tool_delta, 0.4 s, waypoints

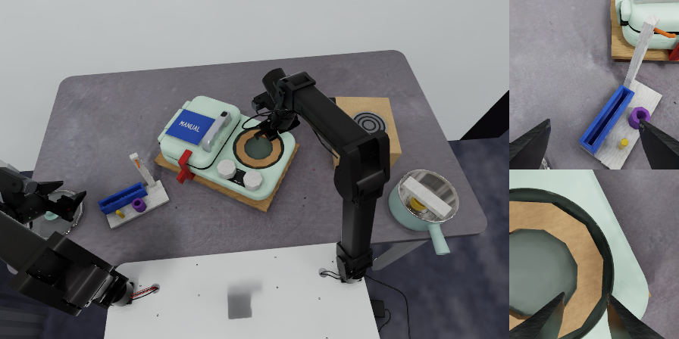R 54 733 543, -14 97 19, 82 0 57, 34. L -463 666 327, 31 61 72, 92 0 -40, 71. Camera 865, -1 87 50, 100 1 0

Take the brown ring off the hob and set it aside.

R501504526497501501501 L500500500500500500501
